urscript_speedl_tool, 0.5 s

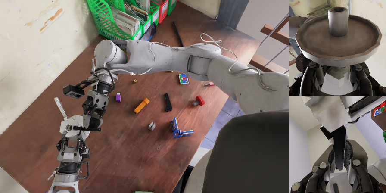R -184 617 136, -31 25 -92, 43 90 10, 16. L -252 680 143, 9 -16 98, -99 -10 8, 28. Camera 903, 0 93 36, 100 0 0

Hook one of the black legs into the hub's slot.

speedl(in_tool([0.008, 0.013, 0.002, 0.00, 0.00, 0.00]), a=5) # right
rq_move(255) # right
speedl(in_tool([-0.003, -0.003, 0.002, 0.01, 0.00, 0.00]), a=5) # left
rq_move(255) # left
